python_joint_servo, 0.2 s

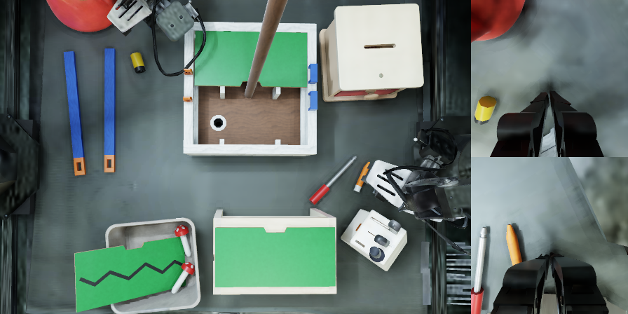R joints 15 -18 67 -1 40 138, -47 -308 12, 0 1 -100, -50 -87 -1, 0. L joints 45 26 6 -12 57 94, 290 136 17, -11 -12 -99, 71 -70 1, 0. Camera -2 3 701, 3 -3 -100, 0 -100 3
right.servo_j([0.270, -0.322, 1.162, -0.023, 0.692, 2.403])
right.gripper.move(0.000)
left.servo_j([0.779, 0.450, 0.100, -0.201, 0.999, 1.648])
left.gripper.move(0.000)

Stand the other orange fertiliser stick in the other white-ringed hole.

right.servo_j([0.267, -0.399, 1.149, -0.020, 0.783, 2.404])
right.gripper.move(0.041)
